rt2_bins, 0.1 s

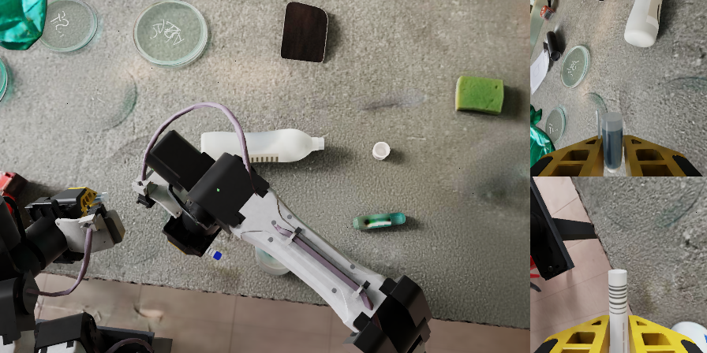R 191 117 181, -17 34 -92, 86 -40 -31, 10. L 220 264 202, 73 -33 -60, -69 -37 -63, 11. Camera 53 -19 1049, 27 3 -96, 12 -99 0

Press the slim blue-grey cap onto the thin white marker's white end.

0 127 130 128 126 130 129 255 127 120 126 146 115 106 255
